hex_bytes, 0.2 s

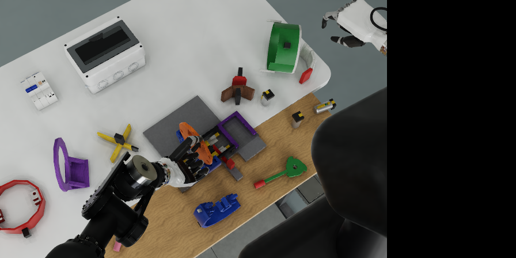R 333 908 684, -67 74 -5, -66 -56 51, 30, tips -112 113 151, -125 167 165, -106 114 121, -122 112 104, -143 110 95. L 16 979 426, 46 3 89, -1 100 -2, 13, tips 48 118 186, 51 168 196, 52 125 145, 71 130 131, 93 133 126. Camera 1173, 0 91 42, 100 0 0

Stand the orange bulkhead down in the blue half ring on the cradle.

8008008008008008009DD800800800800800800800800800800800800800800800801838807800800800FFF800800800800800800800800800800800800800800800
